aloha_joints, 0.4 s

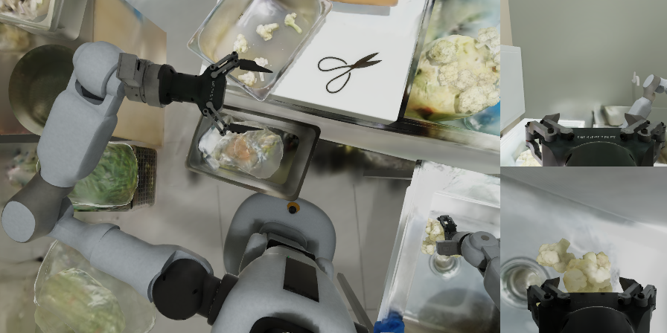R joints -161 -16 66 94 -13 -2 -32, 266 -499 -231, 3 -5 -100, 90 43 0, 93. L joints 147 1 -127 -104 -89 21 64, 395 172 452, 18 -98 -9, -98 -18 0, 102. Camera 285 103 1019, -2 11 -99, 33 -94 -11
[2.563, 0.012, -2.219, -1.811, -1.547, 0.363, 1.122, 1.00, -2.803, -0.271, 1.149, 1.641, -0.230, -0.039, -0.565, 0.91]

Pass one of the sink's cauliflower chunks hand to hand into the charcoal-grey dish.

[2.563, 0.012, -2.219, -1.811, -1.547, 0.363, 1.122, 1.00, -2.745, -0.331, 1.029, 1.620, -0.163, -0.052, -0.500, 0.83]
